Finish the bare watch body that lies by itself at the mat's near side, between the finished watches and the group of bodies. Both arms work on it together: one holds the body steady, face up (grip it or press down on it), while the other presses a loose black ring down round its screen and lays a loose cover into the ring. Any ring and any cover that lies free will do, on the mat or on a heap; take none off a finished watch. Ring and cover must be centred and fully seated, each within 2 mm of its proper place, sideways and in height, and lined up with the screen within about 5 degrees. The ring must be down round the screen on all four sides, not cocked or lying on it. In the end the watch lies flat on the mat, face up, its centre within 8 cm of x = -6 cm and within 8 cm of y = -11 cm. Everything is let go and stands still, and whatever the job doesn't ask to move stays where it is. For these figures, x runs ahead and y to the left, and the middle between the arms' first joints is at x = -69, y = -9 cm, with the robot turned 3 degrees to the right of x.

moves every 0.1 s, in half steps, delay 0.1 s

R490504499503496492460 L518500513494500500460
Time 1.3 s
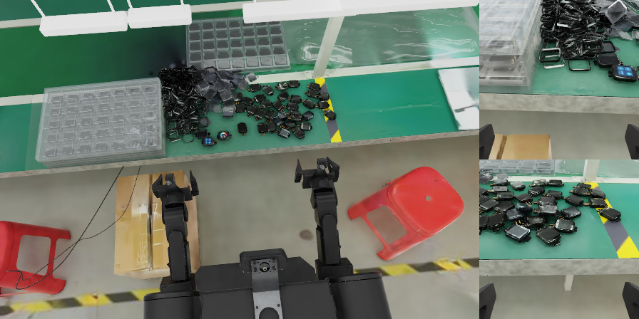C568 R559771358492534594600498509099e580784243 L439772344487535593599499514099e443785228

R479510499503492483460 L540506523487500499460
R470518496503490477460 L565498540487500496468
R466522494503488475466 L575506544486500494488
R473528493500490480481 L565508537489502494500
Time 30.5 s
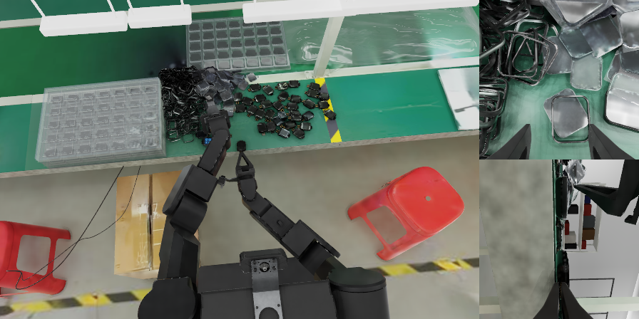C568 R496791373482500598501400500002e567778280 L467785406481578560596501529043e447743309

L527514507497498494500
L528502511
L518498516
L516506513499498496500
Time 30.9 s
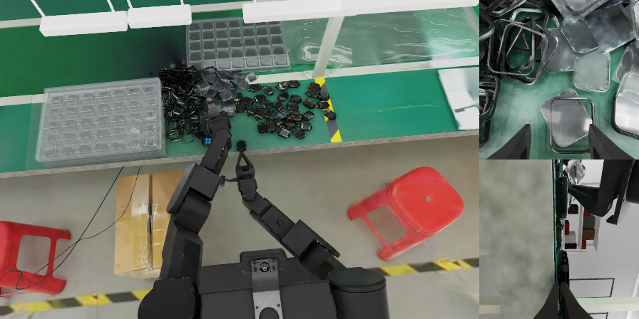C568 R496791373482500598501400500002e567778280 L468789407480578559595501531043e449743309

L518502510
L520502509
L517502511
L518502507
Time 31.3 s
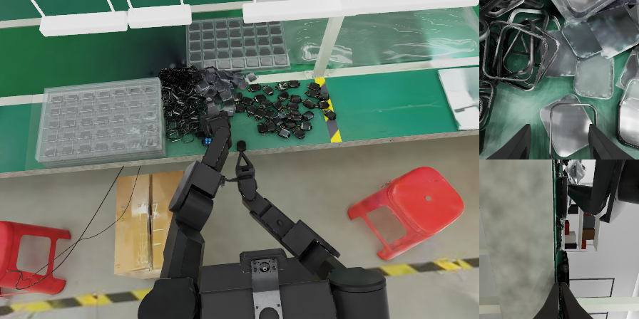C568 R496791373482500598501400500002e567778280 L467790409480578559595501531043e451742310

L517502503
L518500501
L518500501
L518500501
L518500501
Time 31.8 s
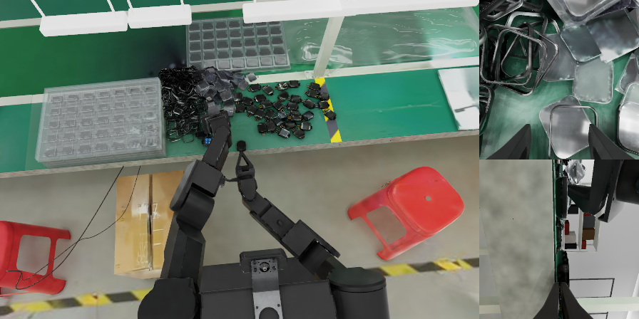C568 R496791373482500598501400500002e567778280 L467791409480578559595501532043e452741311

L517500500
L514500500
L508500500
hold
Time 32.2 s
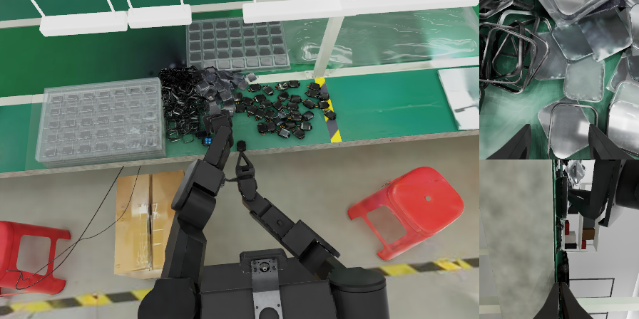C568 R496791373482500598501400500002e567778280 L469791409481579559595500532043e453740311

hold
hold
hold
L499490501500502500500
L497482500499506501500
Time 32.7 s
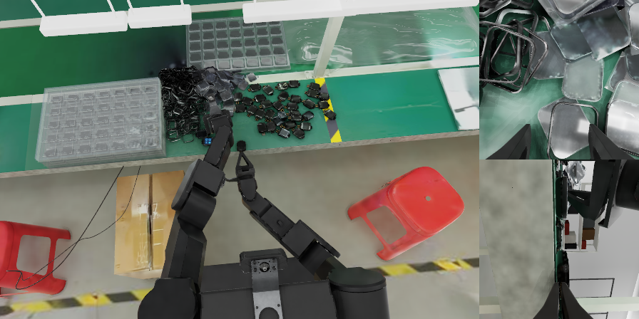C568 R496791373482500598501400500002e567778280 L469791409481579559595499532043e453740311

L494482503501510501500
L489484506504512504500
L475490503503510506500
L473496501501510504500
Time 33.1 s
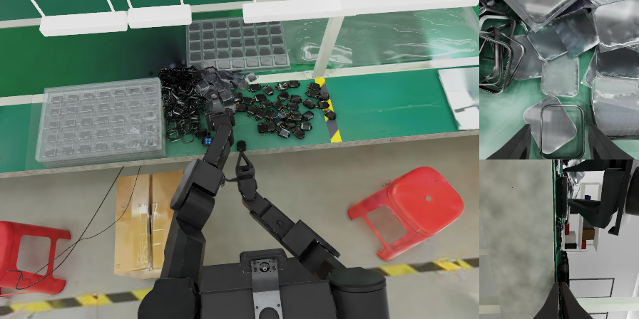C568 R496791373482500598501400500002e567778280 L473788410487580559597498524043e452740311

L476498499503510503500
L477502497501510504500
L477504497500510503500
L479502499500508503500
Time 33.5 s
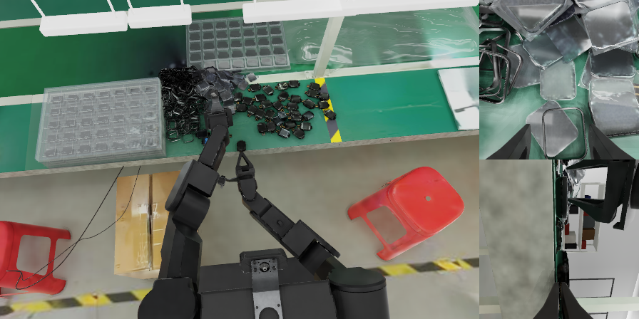C568 R496791373482500598501400500002e567778280 L473787410492579560599498515043e448740311

L476502499
L477502497
L480502497
L479502499
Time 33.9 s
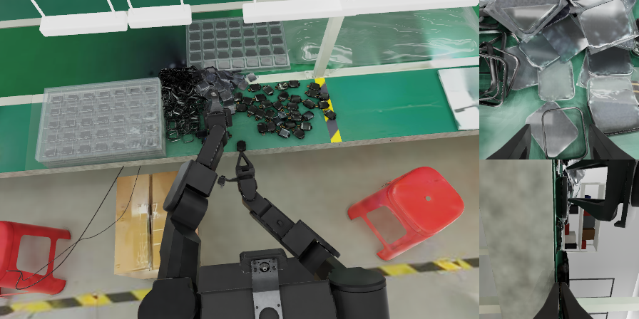C568 R496791373482500598501400500002e567778280 L473787410494579560599499512043e447740311

L477504497
L482504496
L492504497
hold
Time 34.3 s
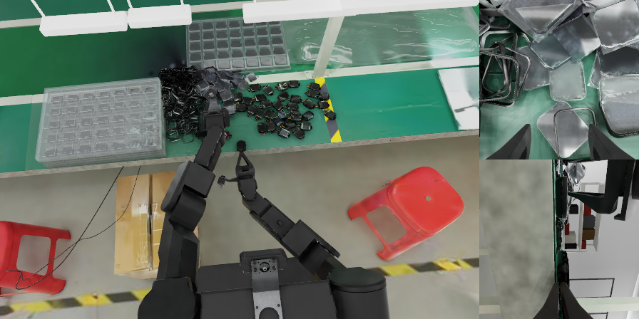C568 R496791373482500598501400500002e567778280 L470787410493579560599500512043e446741310

hold
hold
L500498503500500500460
L500496503501498499460
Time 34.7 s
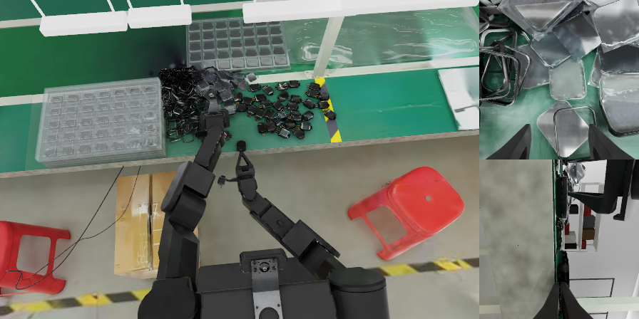C568 R496791373482500598501400500002e567778280 L470787410493579560599500512043e446741310

L499496501501498501472
L501498501500500500493
L504504504
L506510506
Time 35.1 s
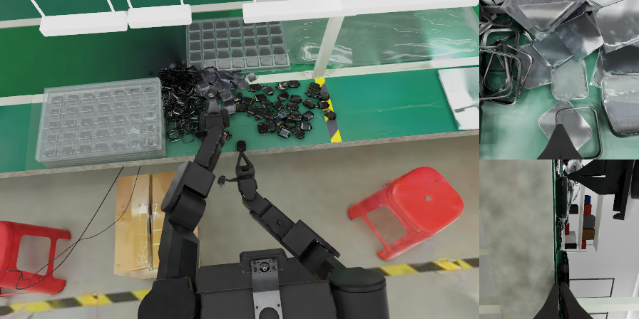C568 R496791373482500598501400500002e567778280 L470787410492579561599500513000e446741310

L504518504
L507522501
L508516497
L504510493
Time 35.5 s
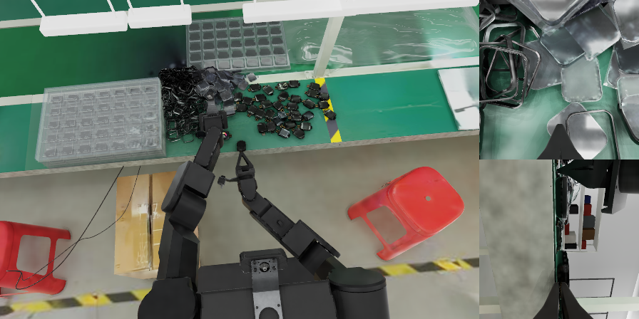C568 R496791373482500598501400500002e567778280 L468791410491579561599501513000e446741310

L494504492
L489506489
L476506487
L475506486
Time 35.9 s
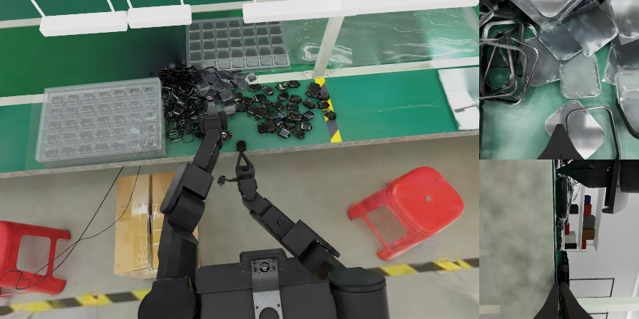C568 R496791373482500598501400500002e567778280 L467790409492579561599501512000e444742309

L486496489
L494488494
L508472494
L516466490
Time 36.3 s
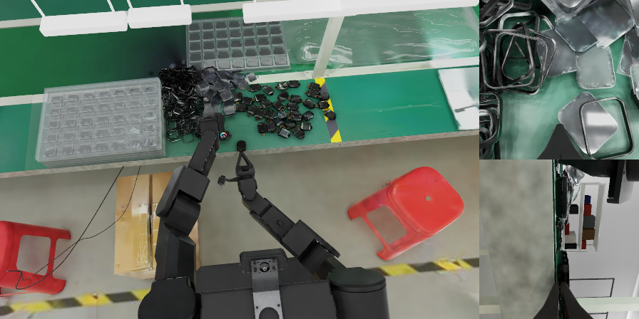C568 R496791373482500598501400500002e567778280 L465790407492580560599500513000e441744307

L516470490
L516482487
L506494492
hold
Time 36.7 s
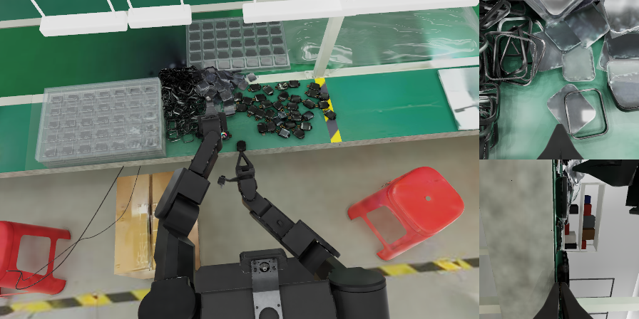C568 R496791373482500598501400500002e567778280 L468785405493579561599499513000e440745306

L494500500
L497500500
L497500500
hold
L507498504501494504540
L517498508501488507540
L538502510499488504536
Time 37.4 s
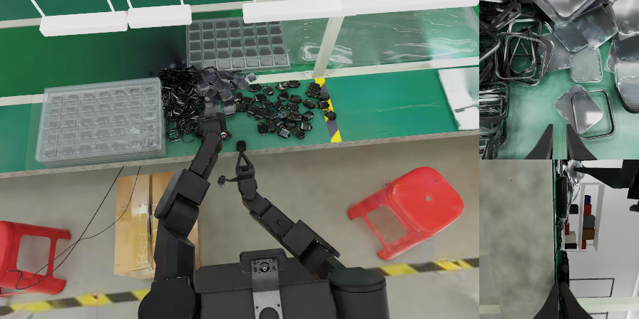C568 R496791373482500598501400500002e567778280 L466785405488579561599502517020e441745306

L551498511497492503516
L538488513499496501505
L521492513500494503500
L518498510500492503500
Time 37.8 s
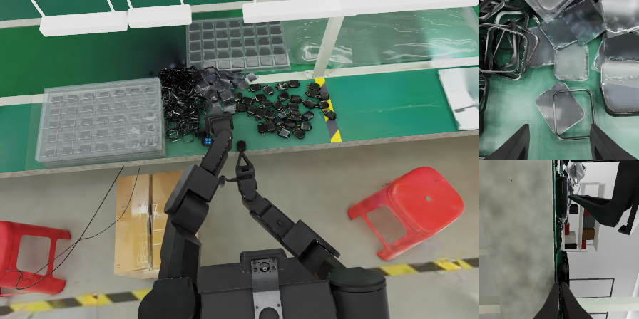C568 R496791373482500598501400500002e567778280 L471786405482579559597504523045e448743309

L528500509499494501500
L528498511
L518502513
L511502508
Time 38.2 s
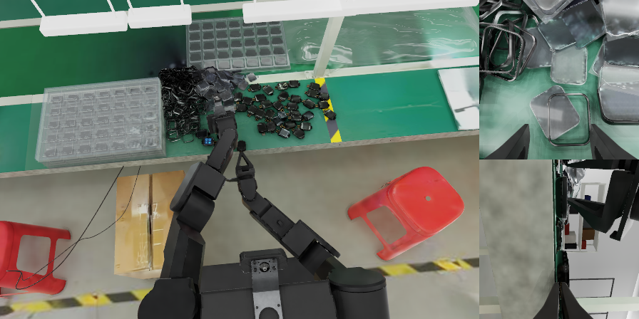C568 R496791373482500598501400500002e567778280 L472787406479579558596506527045e452742310

L513498504
L518492504
L520490506
L520490506
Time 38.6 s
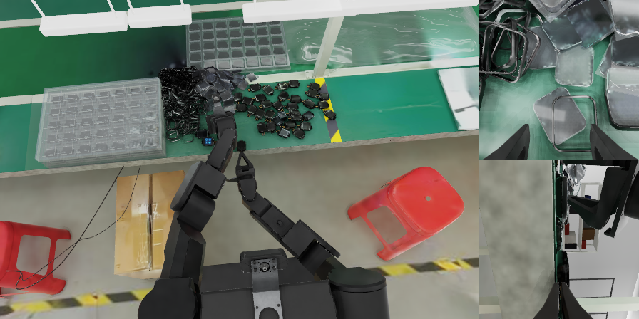C568 R496791373482500598501400500002e567778280 L471788407477579557596507527045e453741311

L516492504
L507498501
hold
hold
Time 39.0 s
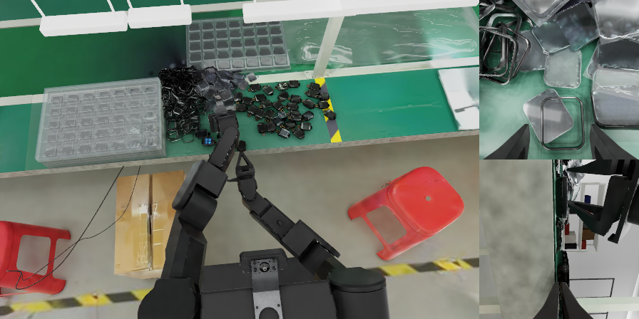C568 R496791373482500598501400500002e567778280 L473787408479579558596506527045e454740311

hold
hold
hold
hold
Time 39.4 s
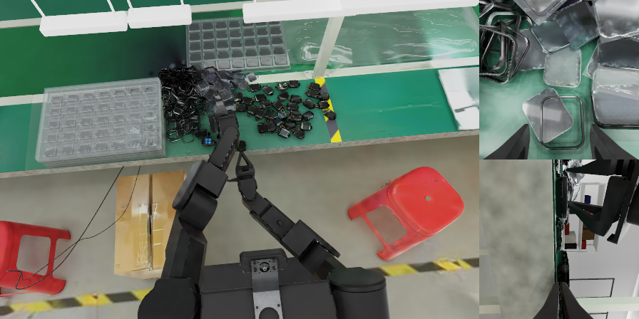C568 R496791373482500598501400500002e567778280 L474787407479579558596506527045e454740312

hold
L500504503
L500510506499500499500
L497514506
L496514504
L496516504
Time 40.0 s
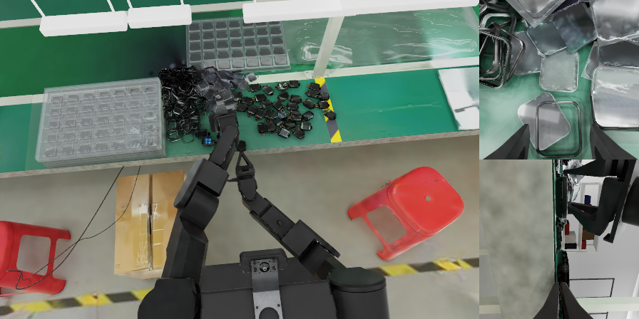C568 R496791373482500598501400500002e567778280 L474789409479579558596505527045e456739312

L499514504499500499500
L499510501
L497504500
hold
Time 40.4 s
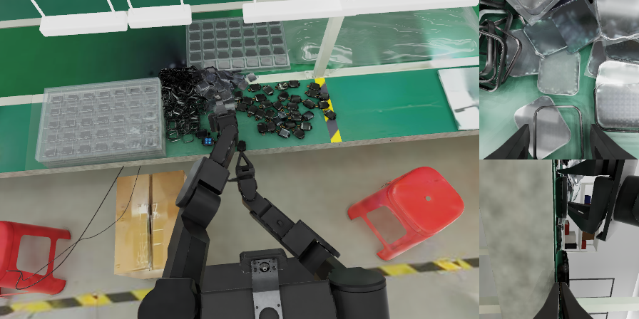C568 R496791373482500598501400500002e567778280 L474791410480579558596505527045e457738313

hold
L499500499500500500495
L499502499500500500495
L500500500500500500493
L499502499500500500493
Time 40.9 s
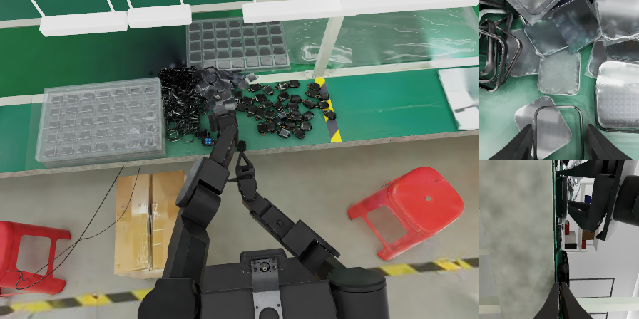C568 R496791373482500598501400500002e567778280 L474791410480579558596505527040e457738313

L499500499500500500493
L499500499500500500493
L497502500500500500495
L499500501500500500495
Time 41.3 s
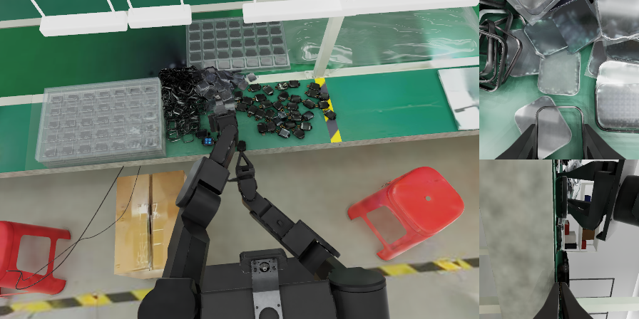C568 R496791373482500598501400500002e567778280 L474791410480579558596505527035e457738313

L497502500500498500506
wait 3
L500484489
L500466477499502501500
L514458463506510503500
L517472449506512500500
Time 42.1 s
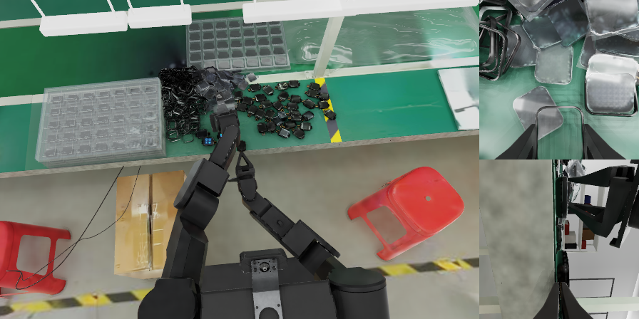C568 R496791373482500598501400500002e567778280 L476786406481581556596504527035e454741311

L534486441506518497500
L540486441507518499500
L523486463506512500500
L521490462504510501500
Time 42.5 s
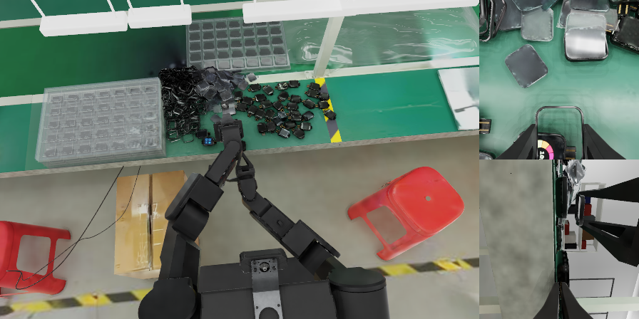C568 R496791373482500598501400500002e567778280 L482784395488580558598501518035e447749305

L523490449504512501500
L517498460503510500500
L516502459503510500500
L516496459501510501500
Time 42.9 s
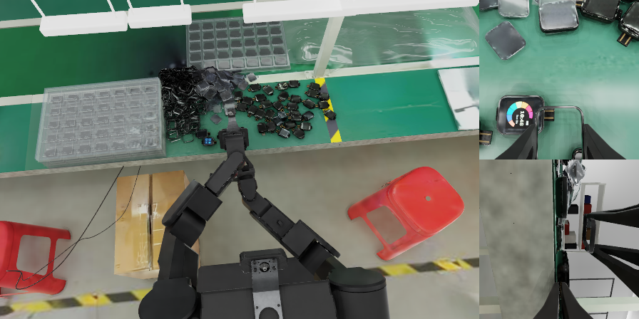C568 R496791373482500598501400500002e567778280 L488783388494580559599500511035e445753301

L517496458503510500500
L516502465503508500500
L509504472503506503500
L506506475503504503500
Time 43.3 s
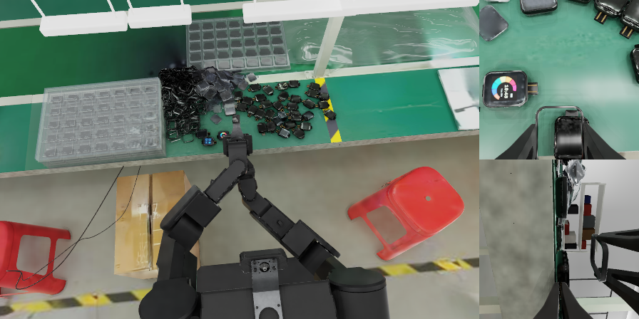C568 R496791373482500598501400500002e567778280 L493782381498580560600498505035e443756298

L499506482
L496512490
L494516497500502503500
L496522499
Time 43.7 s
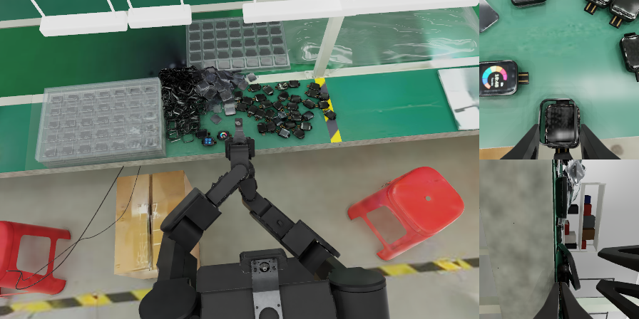C568 R496791373482500598501400500002e567778280 L495782379500579561600498503030e444757297

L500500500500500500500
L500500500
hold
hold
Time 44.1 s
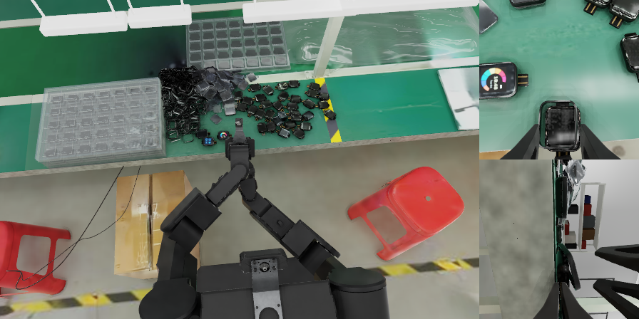C568 R496791373482500598501400500002e567778280 L495782379500579561600499503030e443757297

L497500497497502494518
L493498496496504487518
L486492500494502483510
L477494497492502483500
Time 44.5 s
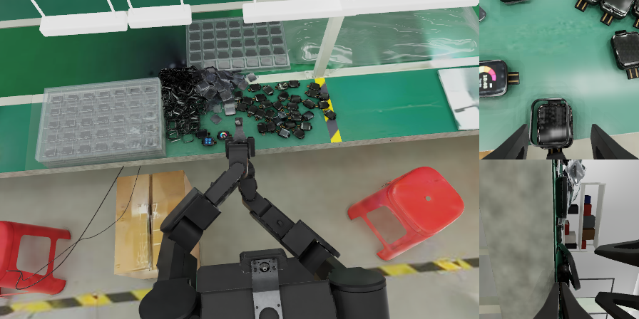C568 R496791373482500598501400500002e567778280 L496782379507581558600492500047e443757297

L472496497487502484500
L475496497487500484500
L476492501489500486500
L477492500487500487500
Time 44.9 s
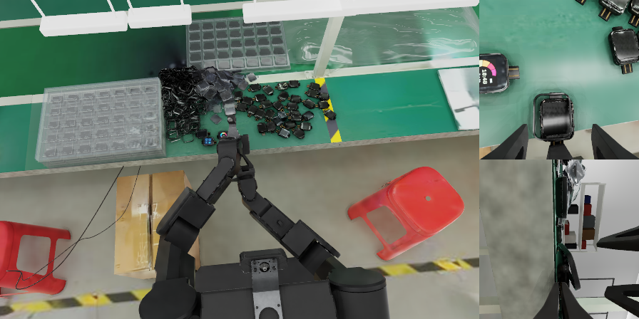C568 R496791373482500598501400500002e567778280 L494781378519584550598478499047e440757296

L479500507492498494500
L484502513496498496500
L489506508
L490510507e490490507
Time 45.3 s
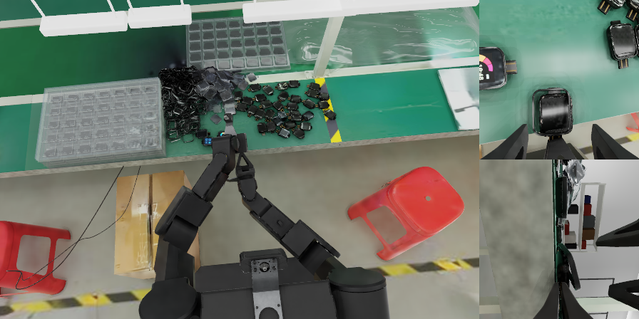C568 R496791373482500598501400500002e567778280 L494782378525586544596472500047e439757296

L494512506e490490507
L487514507500500506500
L483510506
L483506503
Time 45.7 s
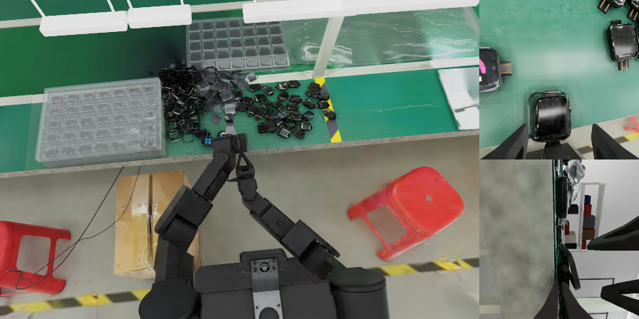C568 R496791373482500598501400500002e567778280 L495783378527586544596471500047e439756297

L486502503
L486502503
L486502503
L486502503
L489500503
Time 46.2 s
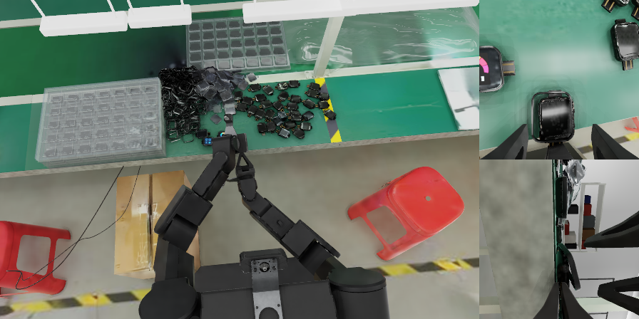C568 R496791373482500598501400500002e567778280 L494784378526586544596471500047e438756297

L493500501
hold
hold
L499508504501498501500
L500516508
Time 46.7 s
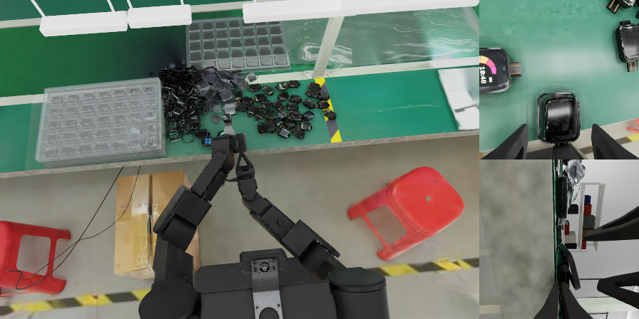C568 R496791373482500598501400500002e567778280 L493784379525586544596472500047e438756297

L504518504499498501500
L508518503
L514514503
L518512501
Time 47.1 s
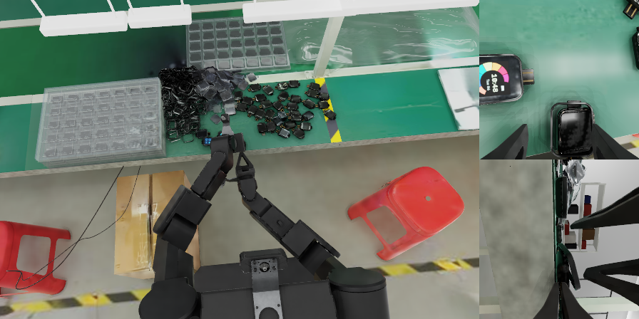C568 R496791373482500598501400500002e567778280 L491787380523586545596474502047e438756297

L525510500
L525510500
L524508499
L521504496
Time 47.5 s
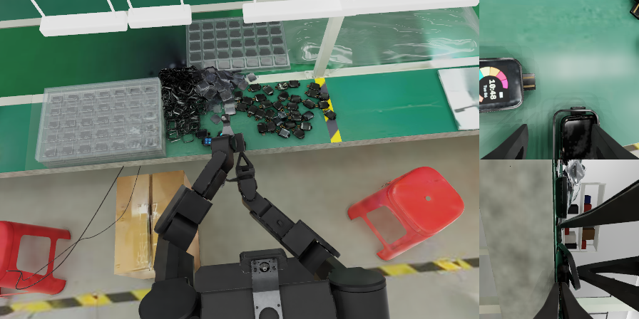C568 R496791373482500598501400500002e567778280 L490789382522587545597475503047e439756297

L523500494
L523498494
L524498496
L524498496
L518500496
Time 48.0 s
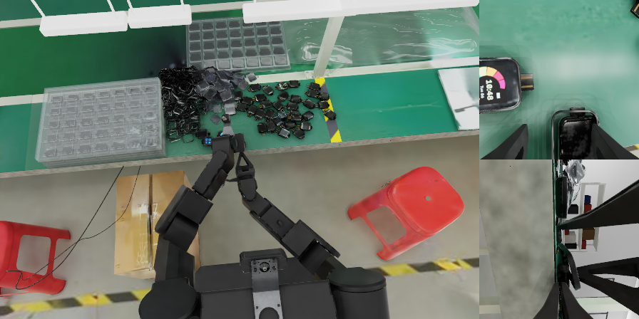C568 R496791373482500598501400500002e567778280 L492789382522587545597474502047e439756297

L508500497
L504500499
L504500499
hold
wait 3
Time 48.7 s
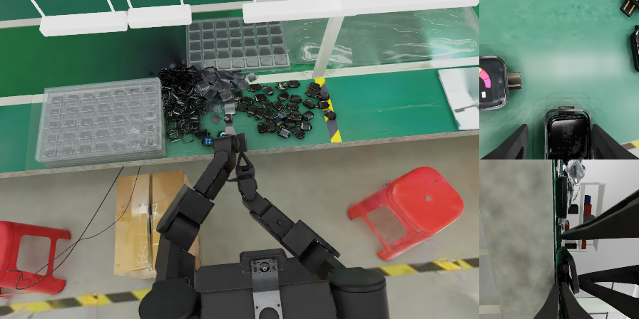C568 R496791373482500598501400500002e567778280 L493789381523586545596473502047e440756297

hold
L500502500499498499495
L500504500499498499495
L501502499500500500493
L496504499500500500493
L496504499500500500493
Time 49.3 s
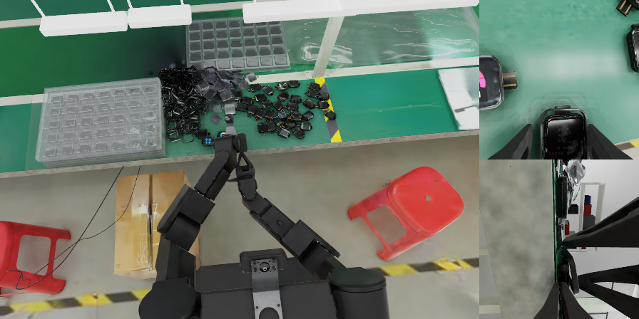C568 R496791373482500598501400500002e567778280 L494789381524586545596473502039e440756297

L494502500500498500493
L496500501500498500493
L496500501500500500494
hold
